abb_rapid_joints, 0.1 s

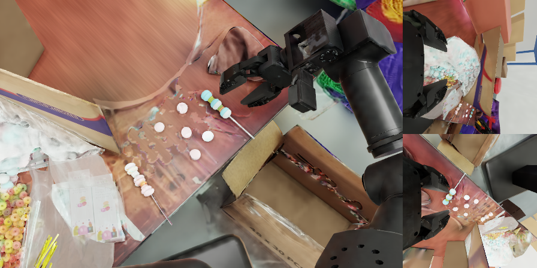R joints -30 -51 18 -70 4 -70 87, 417 -299 101, 4 57 -82, 42 74 53, 57. L joints 25 28 73 -151 8 76 -86, 273 439 269, 75 -33 -58, -40 -92 0, 82. Camera 147 -47 863, 26 -19 -95, -35 -93 9
T_ROB_R: MoveAbsJ [-30.2,-51.3,17.7,-70.1,3.7,-69.8,87.4], vmax, fine, tool0;
T_ROB_R: g_MoveTo 56.5;
T_ROB_L: MoveAbsJ [25.2,28.2,72.9,-150.7,8.3,75.6,-86.4], vmax, fine, tool0;
T_ROB_L: g_MoveTo 82.4;

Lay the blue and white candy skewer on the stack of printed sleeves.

T_ROB_R: MoveAbsJ [-43.4,-47.0,29.0,-63.5,3.9,-80.7,96.7], vmax, fine, tool0;
T_ROB_R: g_MoveTo 50.1;
